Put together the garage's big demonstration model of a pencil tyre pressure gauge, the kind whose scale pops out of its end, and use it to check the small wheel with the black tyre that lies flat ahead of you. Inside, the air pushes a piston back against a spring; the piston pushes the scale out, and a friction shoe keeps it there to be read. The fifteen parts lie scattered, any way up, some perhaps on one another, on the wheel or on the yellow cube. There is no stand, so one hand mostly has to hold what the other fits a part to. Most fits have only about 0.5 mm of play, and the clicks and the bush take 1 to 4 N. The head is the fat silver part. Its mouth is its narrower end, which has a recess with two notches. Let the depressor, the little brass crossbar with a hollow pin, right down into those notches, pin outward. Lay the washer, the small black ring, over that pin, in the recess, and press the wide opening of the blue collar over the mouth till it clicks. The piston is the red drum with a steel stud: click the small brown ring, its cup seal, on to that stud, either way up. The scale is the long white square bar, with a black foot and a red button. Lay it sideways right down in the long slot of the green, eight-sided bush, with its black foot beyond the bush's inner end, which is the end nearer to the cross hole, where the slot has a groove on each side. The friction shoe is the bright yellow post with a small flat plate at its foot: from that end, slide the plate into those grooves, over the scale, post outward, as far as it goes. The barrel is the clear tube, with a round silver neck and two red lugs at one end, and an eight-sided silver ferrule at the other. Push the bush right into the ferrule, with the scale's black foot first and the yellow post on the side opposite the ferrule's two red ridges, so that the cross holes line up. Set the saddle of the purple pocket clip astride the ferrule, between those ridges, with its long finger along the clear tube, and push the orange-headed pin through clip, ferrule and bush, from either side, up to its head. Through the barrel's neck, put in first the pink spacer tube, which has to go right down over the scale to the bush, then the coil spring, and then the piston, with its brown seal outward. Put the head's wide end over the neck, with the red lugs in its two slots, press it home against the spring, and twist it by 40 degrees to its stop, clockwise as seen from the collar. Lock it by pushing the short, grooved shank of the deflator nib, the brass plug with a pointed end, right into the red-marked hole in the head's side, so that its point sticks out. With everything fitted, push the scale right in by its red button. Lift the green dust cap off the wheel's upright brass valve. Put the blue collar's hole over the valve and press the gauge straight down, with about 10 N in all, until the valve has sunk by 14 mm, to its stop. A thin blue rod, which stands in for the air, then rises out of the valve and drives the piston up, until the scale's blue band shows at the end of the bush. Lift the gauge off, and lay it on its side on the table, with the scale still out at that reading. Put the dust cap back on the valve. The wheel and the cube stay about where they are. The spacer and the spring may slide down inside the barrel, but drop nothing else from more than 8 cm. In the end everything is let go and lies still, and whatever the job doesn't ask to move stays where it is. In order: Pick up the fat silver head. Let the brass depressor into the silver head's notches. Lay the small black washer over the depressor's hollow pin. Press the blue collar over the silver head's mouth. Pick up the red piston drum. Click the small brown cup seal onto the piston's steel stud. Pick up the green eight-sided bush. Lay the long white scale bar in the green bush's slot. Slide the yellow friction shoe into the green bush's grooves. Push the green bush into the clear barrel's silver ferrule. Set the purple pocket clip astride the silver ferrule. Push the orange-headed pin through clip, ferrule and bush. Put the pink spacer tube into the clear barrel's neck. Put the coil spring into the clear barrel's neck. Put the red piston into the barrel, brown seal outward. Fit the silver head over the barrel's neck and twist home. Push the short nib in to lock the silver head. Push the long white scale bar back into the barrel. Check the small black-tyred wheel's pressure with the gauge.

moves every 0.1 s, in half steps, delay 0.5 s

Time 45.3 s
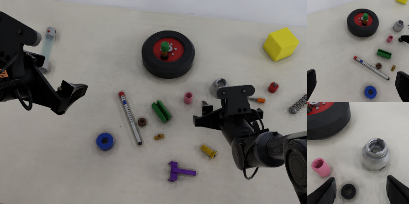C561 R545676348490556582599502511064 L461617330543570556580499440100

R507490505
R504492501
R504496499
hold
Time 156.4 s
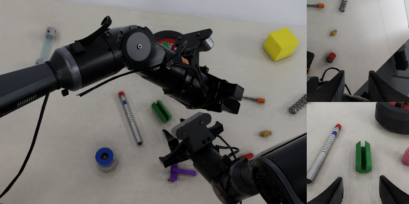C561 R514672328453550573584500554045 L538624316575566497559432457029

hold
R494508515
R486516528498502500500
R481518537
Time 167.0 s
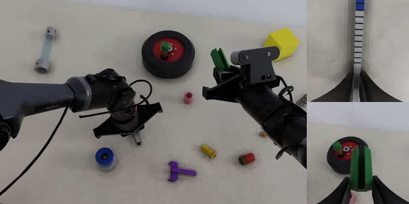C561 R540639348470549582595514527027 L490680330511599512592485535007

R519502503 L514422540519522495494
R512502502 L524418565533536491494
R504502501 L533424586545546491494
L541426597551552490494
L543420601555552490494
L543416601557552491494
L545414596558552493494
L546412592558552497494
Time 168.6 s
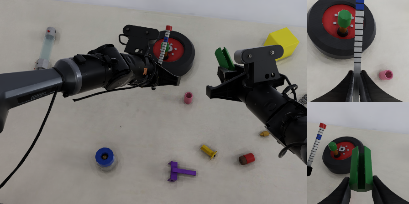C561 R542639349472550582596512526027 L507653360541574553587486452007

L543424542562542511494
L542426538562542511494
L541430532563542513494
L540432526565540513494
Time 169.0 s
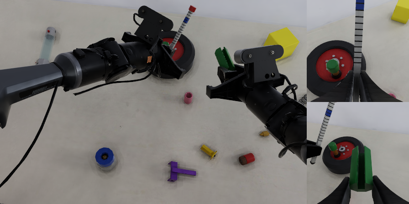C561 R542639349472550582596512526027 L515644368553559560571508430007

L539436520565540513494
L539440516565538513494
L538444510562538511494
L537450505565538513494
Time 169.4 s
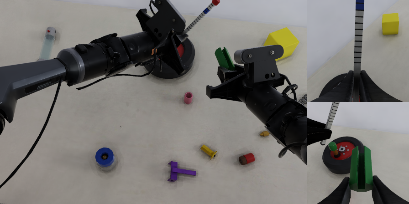C561 R542639349472550582596512526027 L522636373565545562550536421007

L534454499564538511494
L534460495564538511494
L531466489564538511494
L528470486564536509494
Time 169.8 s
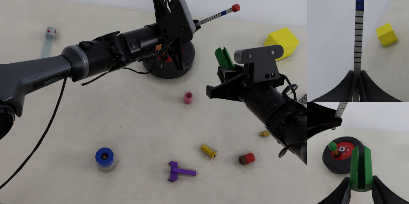C561 R542639349472550582596512526027 L529631374576531557528564428007

L525476480564538509494
L523480476564538507494
L519488475561536505494
L514494474559534503494
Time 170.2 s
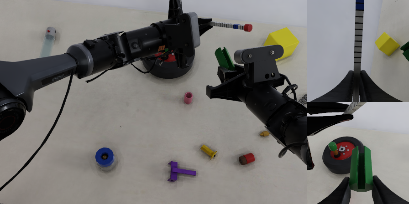C561 R542639349472550582596512526027 L536628372586521546507585449007

L508502483543524502494
L502512488530516500494
L498504498516506498494
L497490505510502497494
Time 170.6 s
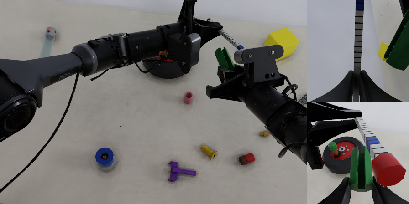C561 R542639349472550582596512526027 L540629367594513531494597478007

L495482507505500495494
L495480509
L497480507
L497480507
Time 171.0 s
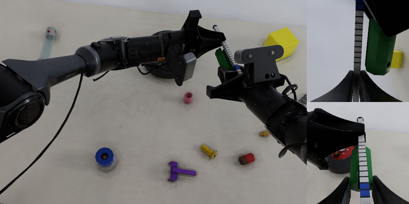C561 R542639348472550582596512525027 L542633363597510522490599497007

L497482509
L497484509
L497488507
L497492507
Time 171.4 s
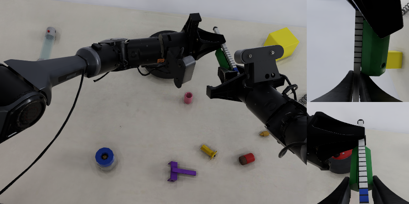C561 R542639348472550582596512525027 L542633363597510521490600498007

L499494504
L500496502
hold
hold
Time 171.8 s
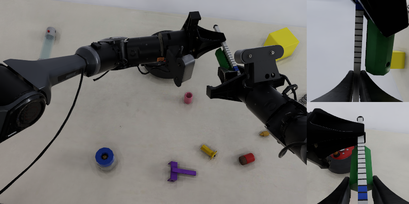C561 R542639348472550582596512525027 L541632363597508521492600499007

hold
L500502502498502502494
L499506504496506503494
L499508504496506503494
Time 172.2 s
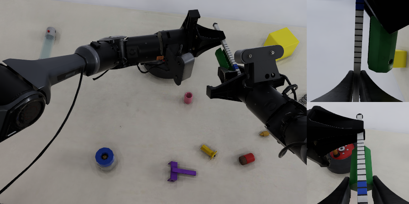C561 R542639349472550582596512526027 L541631364597508521492600499007

L498514502497506505494
L500516498
L501514496
L501514494
L501514496
L501512496
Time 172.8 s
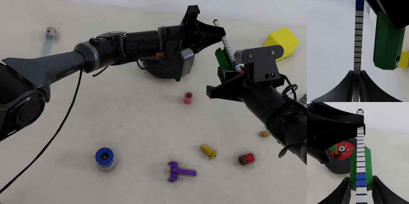C561 R542639349472550582596512526027 L541630365598508520493600498007

L500508498
hold
hold
hold
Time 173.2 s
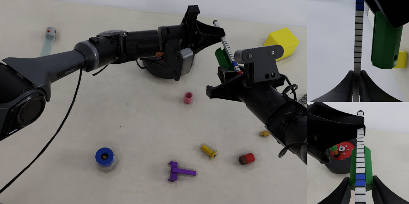C561 R542639349472550582596512526027 L541631365598509519492600498007

hold
L498502502
L496504503
L496508503
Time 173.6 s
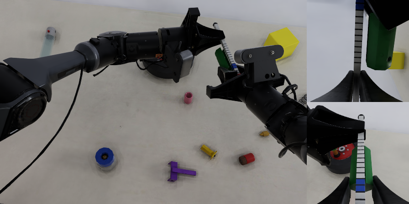C561 R542639349472550582596512526027 L541632365598509518491600497007

L498512500
L500514500
L500516500
L498518500
L498520500
L498524500
L496528501
L496534501
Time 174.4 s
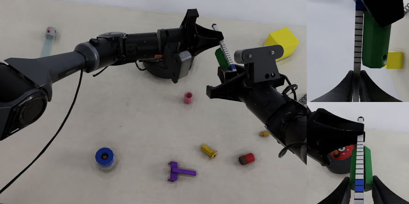C561 R542639349472550582596512526027 L541634365598510518491600497007

L496538501
L496536501
L496536501499496506494
L494534501499496506494
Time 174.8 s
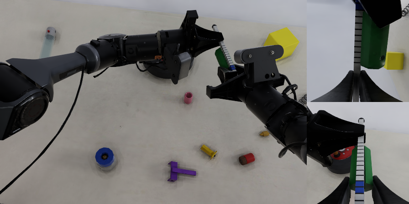C561 R542639349472550582596512526027 L541634365598508518493600498007

L496534501497498507494
L496534501497498507494
L496532501497498507494
L496532501497498507494
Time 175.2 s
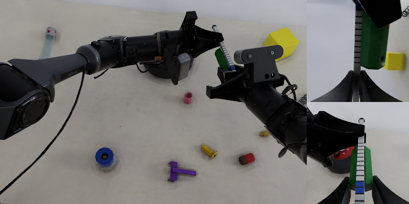C561 R542639349472550582596512526027 L541634365598506517494600499007

L496528501499498506494
R502494502 L498526502499498506494
R502494502 L498522502
R502492502 L498520502
R502492502 L498518502
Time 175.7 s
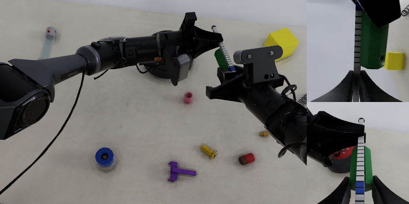C561 R542640348472551582596512526027 L541635365598506518494600498007

R501492504 L500500500500500500494
R501492504 L500500500
L502480498
L502478498
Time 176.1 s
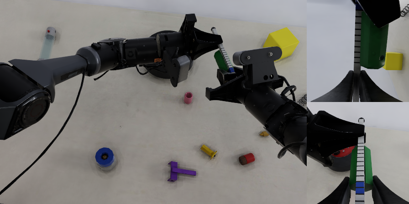C561 R542640348472551581596512526027 L541635364598507518493600498007

L502478498
L502458498505500493514
L502440498507500491508
L502442498505500491505
